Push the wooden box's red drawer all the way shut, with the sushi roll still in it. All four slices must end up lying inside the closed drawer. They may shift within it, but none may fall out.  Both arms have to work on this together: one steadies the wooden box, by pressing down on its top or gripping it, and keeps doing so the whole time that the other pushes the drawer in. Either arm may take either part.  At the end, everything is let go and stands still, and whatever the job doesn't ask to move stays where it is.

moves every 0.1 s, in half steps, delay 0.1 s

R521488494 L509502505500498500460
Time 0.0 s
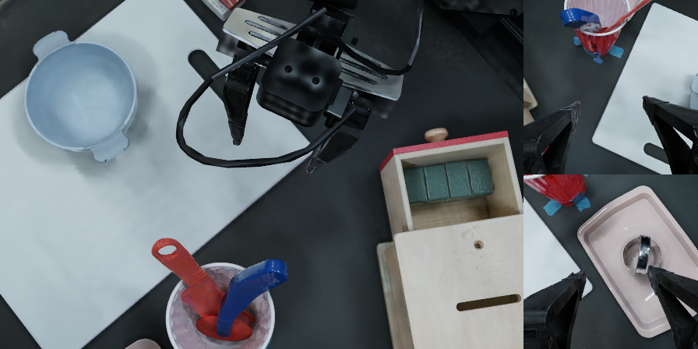C580 R449662225559580513507511401062 L499651284467571438408491538062

R539476488498496499500 L518504510498498499460
R578454482498496496500 L533506517496496499460
R605442481500496494500 L543506523494494500471
R628436488500494494500 L551508527493494499484
R639434494500494494500 L555510528491494498500
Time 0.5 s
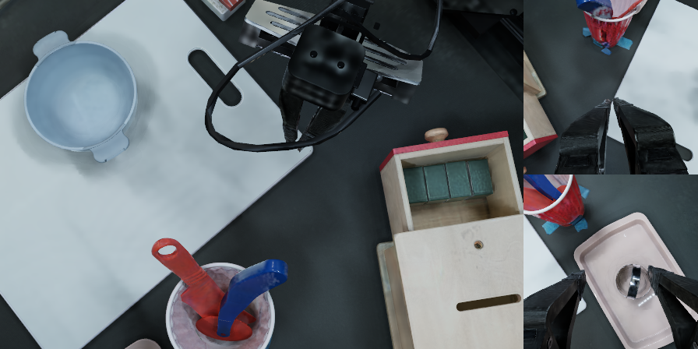C580 R464656223557581514513509401062 L506653288470570435407492535000

R647438506500492494500 L556512529491494498500
R650440514499492492500 L559514529491494498500
R650446524498490490500 L558516528493494499500
R649450531496490492500 L559518529494494498500
R648454541496490492500 L558520528493492496500
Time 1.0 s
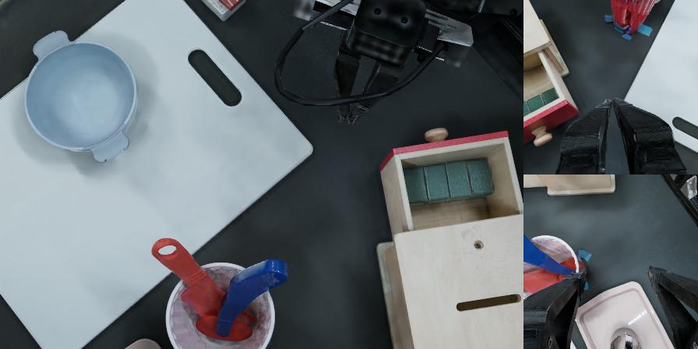C580 R496648225558580517519507402062 L519656295474567430405495531000

R645458552496488492500 L558522528493492496500
R643464563498488490500 L555524528493494496500
R641468569498488490500 L558528528494492498500
R628476572498490490500 L555530525495492496500
R617482572498490490500 L550532521495494496500
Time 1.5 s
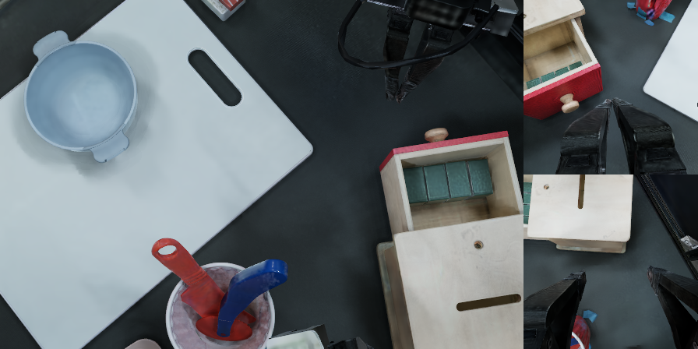C580 R526648237557580519526504404062 L531661301478563425403497525000

R600488571499490489500 L544530516495494496500
R585490567499492489500 L539528512495494496500
R564494557499494489500 L531526510495496496500
R551494548499494489500 L526526506
R536494538501496490500 L520524504497498497500
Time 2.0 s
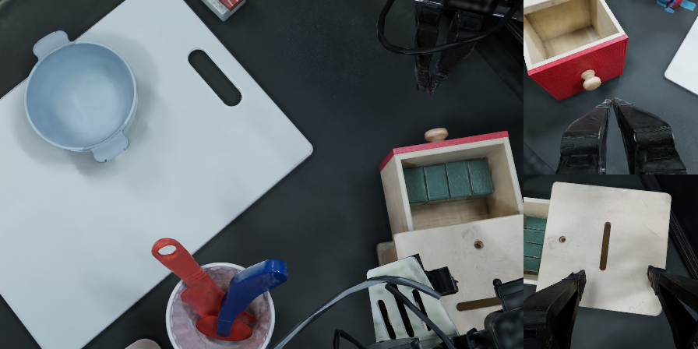C580 R543656250557579520532501405062 L539666304481561423403499522000

R528490529501498490500 L517522501
R519486521502498491500 L514518499498496496500
R514492520501498493500 L513518498500496494500
R507500516 L510518498500498494500
R503508515 L507516498
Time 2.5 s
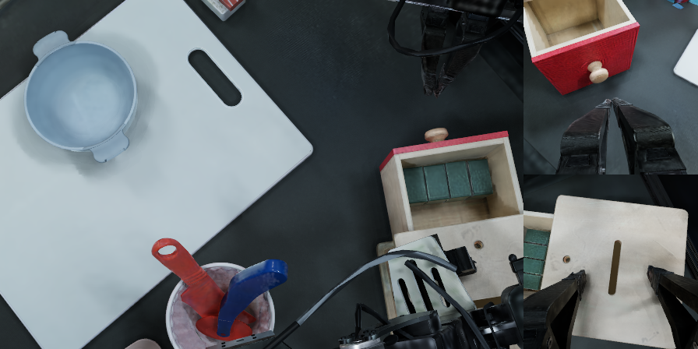C580 R547659252560577521532501405062 L540669304483559421402498520000

R498512514 L507514498
R495518512 L510512498
R492514512 L508510499
R491512511 L508508499
R488514511 L508506499
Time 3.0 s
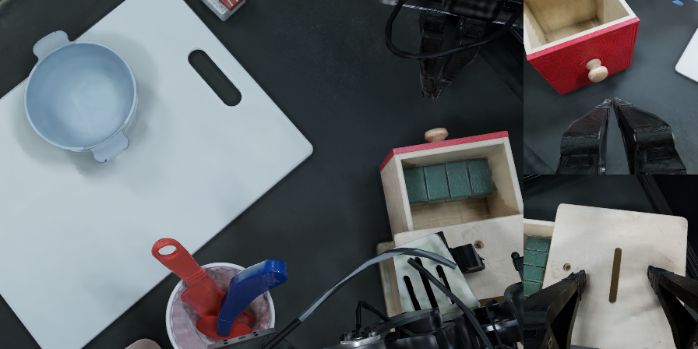C580 R549659253562575521532501405062 L540671303482559421402499522000

R488514511 L508506499
R488512511 L510506501
R488514511 L506504500
R488512511 L504502501
R488514511
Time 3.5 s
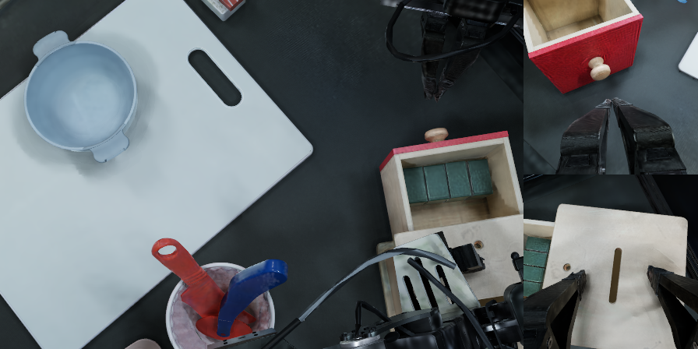C580 R549659253563575521532501405062 L541671303484560421402500520000

R490512512
R489512509
R488512511
R488512511 L499500489
R490512512 L500502479
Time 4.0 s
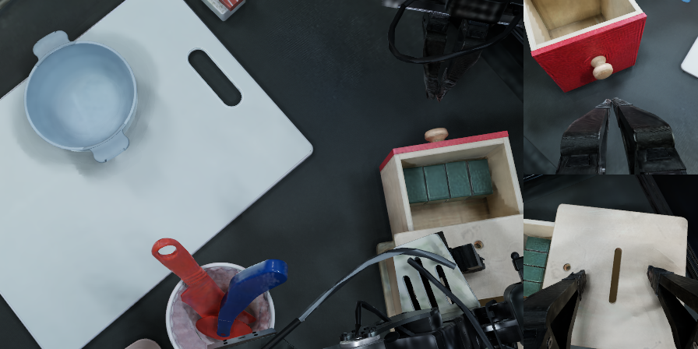C580 R549659253563575521532501405062 L541671303483560421402500521000

R488512511 L503504469
R490510512 L500500463
R489512509 L498494456
R490512512 L497492451
R490512512 L502492444
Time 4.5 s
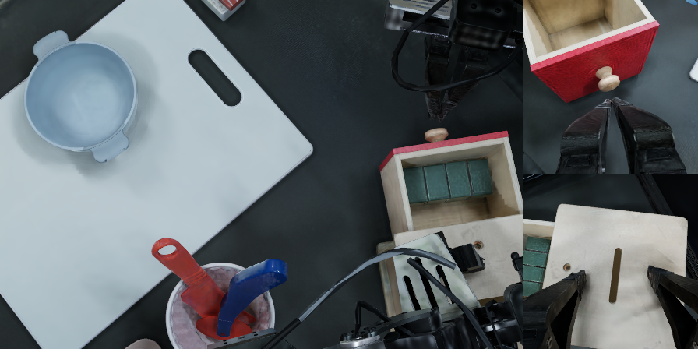C580 R549659253563575521532501405062 L543673297484561422402499519000

R490510512 L503492440
R490510512 L503488434
R490510512 L504488433
R490512512 L504488433
R490510512 L506486437494500500500
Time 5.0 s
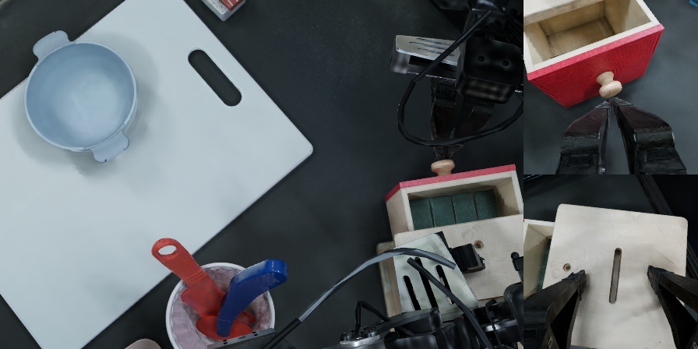C580 R549659253563575521532501405062 L544674286484562424402499521000

R490510512 L503484450494498500500
R490510512 L503484456494498500500
R490510512 L504484459493498502500
R490510512 L505484460493498502500
R489510509 L505484470495496503500
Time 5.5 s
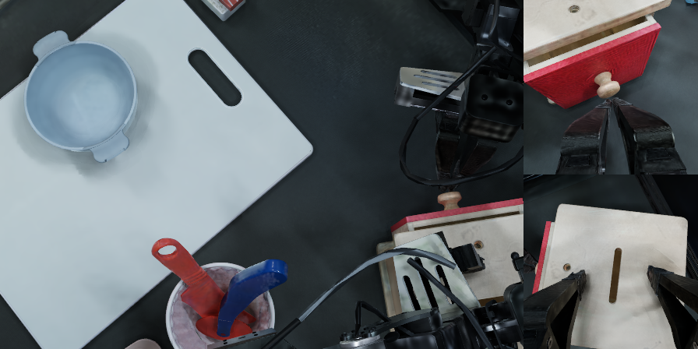C580 R549659253563575521532501405062 L544675279484562423402501522000

R489510509 L503486471496496505500
R490512512 L503484471495496506500
R490512512 L505484470495496506500
R489510509 L505484470495496506500
R490510512 L503484471495498506500
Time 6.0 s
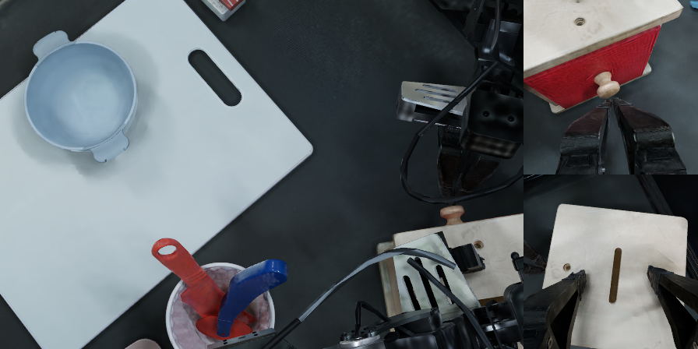C580 R549659253563575521532501405062 L545675276485562423402502521000

R490510512 L504484477495498506500
R490510512 L503484481495498506500
R490512512 L503484484495498506500
R490512512 L503484484495498506500
R490510512 L504484485495498506500
R490510512 L503484484495498506500
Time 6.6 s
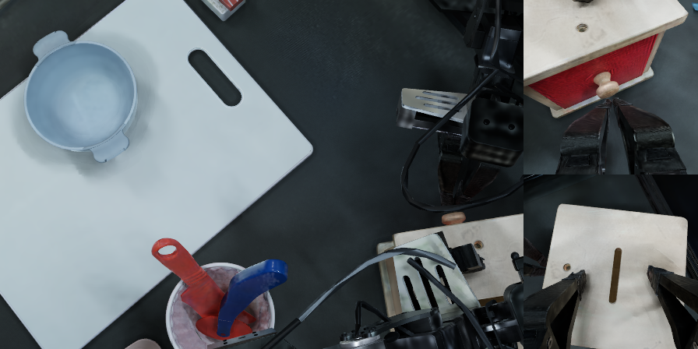C580 R549659253563575521532501405062 L545674274485562423402501520000

R490510512 L503486487496500505500
R490510512 L503488490496500505500
R490502512 L500486503496498502540
R490494512 L497486519496498502540
R488480511 L495480537496498502540
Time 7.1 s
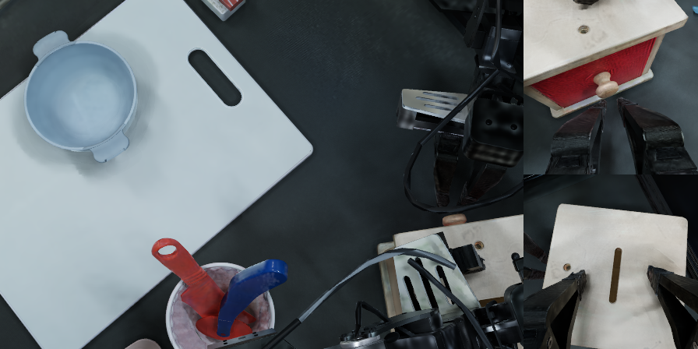C580 R549659253562575521531501405062 L545673274486561422402500518029

R487468512 L488488558498502499532
R485446511 L487488565503502500518
R487426510 L489484566504502501507
R484414507501498496500 L492484559
R483402504502498491500 L491484550
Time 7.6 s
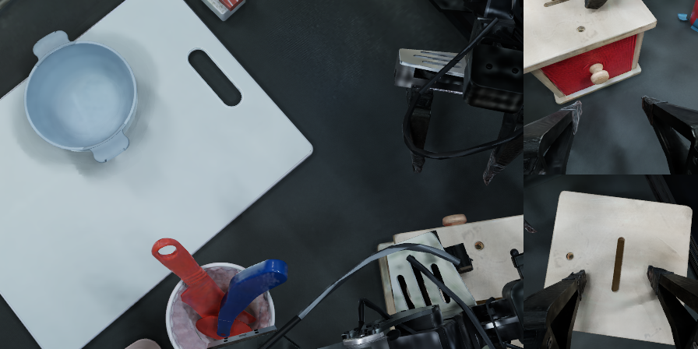C580 R545659253556581520532501405062 L544666284486558420402502519060

R486398501503498487500 L493492539506500502500
R484408500503498487500 L493496530506498505500
R489424501502498488500 L495506522507498504500
R495432503502498488500 L494512516507500504500
R499436504503500490500 L495512512
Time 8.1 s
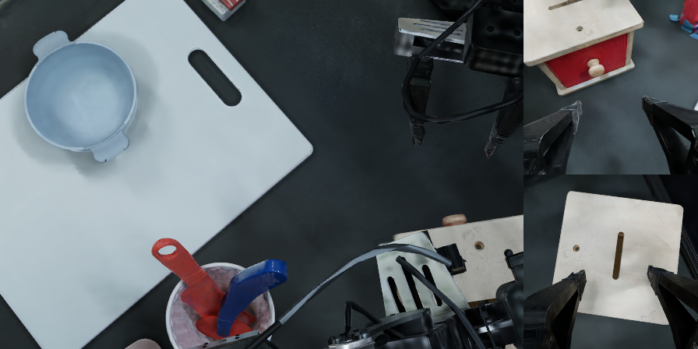C580 R543653252557580520532501405062 L543662288486559420402501518060

R499438504503500490500 L498510509
R499438504502498488500 L499512510
R499436504502498488500 L498512509
R499450504502498491500 L499510507
R499472504 L499506504
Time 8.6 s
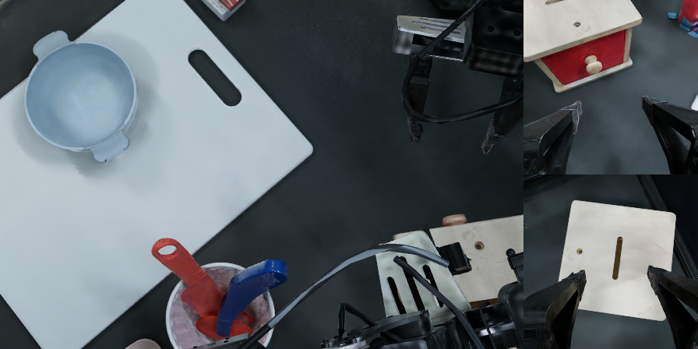C580 R543647252560577521533500405062 L543663289486559421402501518060

R500486503 L499506504
R502492501 L500504503
R500494500
R502494501
R502496501
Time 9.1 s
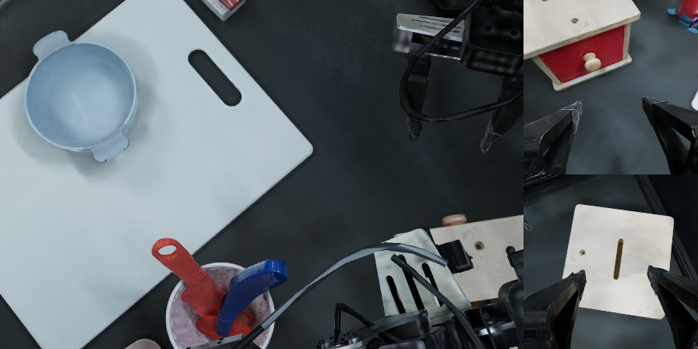C580 R543646252560577521533500406062 L543664289485560421402501519060

R502496501
R502496501
hold
hold
hold
hold
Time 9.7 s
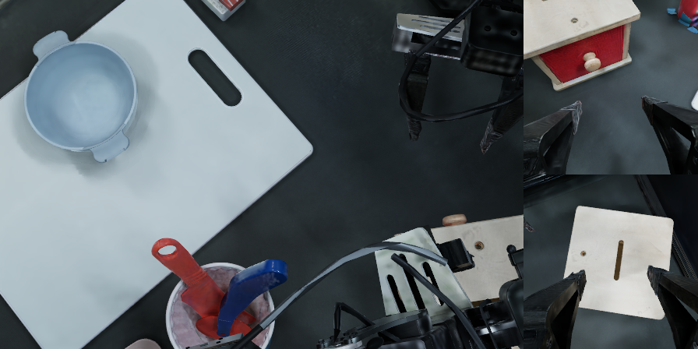C580 R543645253560577521533500406062 L543664289485560421402501519060

hold
hold
hold
hold
hold
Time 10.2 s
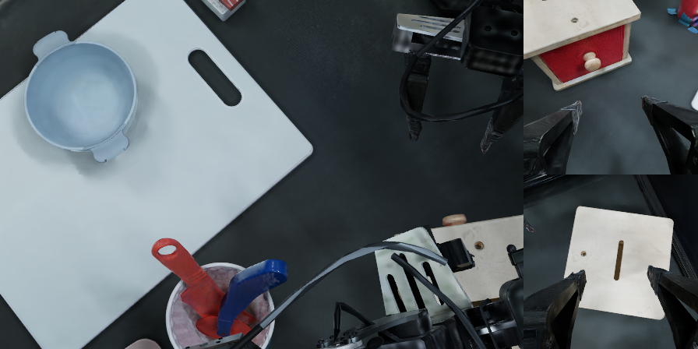C580 R543645253560577521533500406062 L543664289485560421402501519060

hold
hold
hold
hold
hold
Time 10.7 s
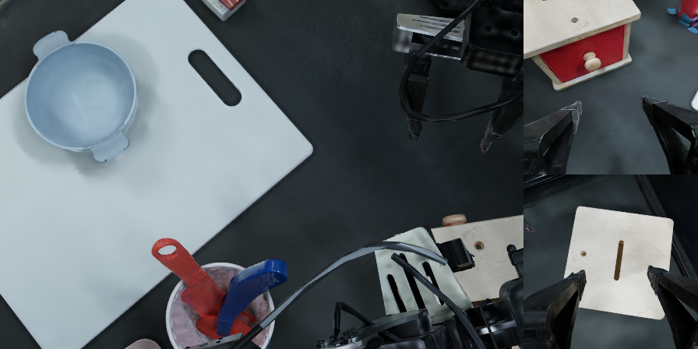C580 R543645253560577521533500406062 L543664289485560421402501519060

done
